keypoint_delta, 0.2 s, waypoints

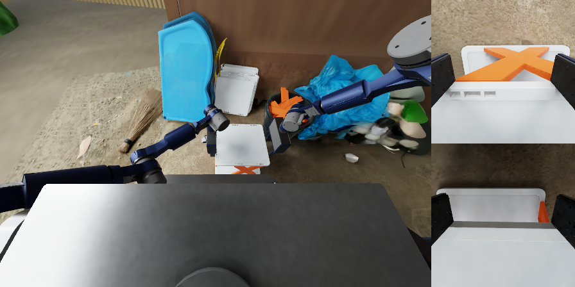R 304 708 358, -1 100 0, 0 0 -100, 86. L -17 708 355, 1 100 -1, 0 1 100, 86. Base. Camera 903, 0 88 47, 100 0 0

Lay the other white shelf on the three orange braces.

R497500501496500500497500500 L502500501501499499503499499 B500500500
